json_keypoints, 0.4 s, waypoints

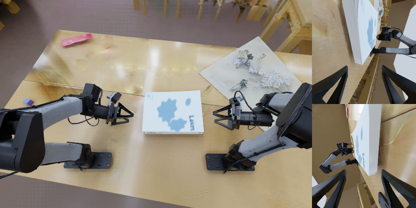R 178 -258 103, 19 91 -37, -8 -37 -93, 79. L 172 136 101, -5 -91 -41, -2 -41 91, 78. Camera -79 3 730, 46 1 -89, 1 -100 -1
{"right": {"points": [155.0, -367.0, 147.6, 182.0, -239.9, 148.8, 174.1, -276.3, 56.5]}, "left": {"points": [178.4, 245.7, 150.4, 171.5, 116.4, 145.9, 173.5, 156.4, 56.6]}}

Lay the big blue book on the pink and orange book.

{"right": {"points": [151.6, -365.1, 151.6, 178.0, -237.8, 153.2, 169.1, -274.2, 60.3]}, "left": {"points": [173.6, 244.6, 152.4, 166.1, 115.0, 152.0, 166.9, 153.1, 60.6]}}
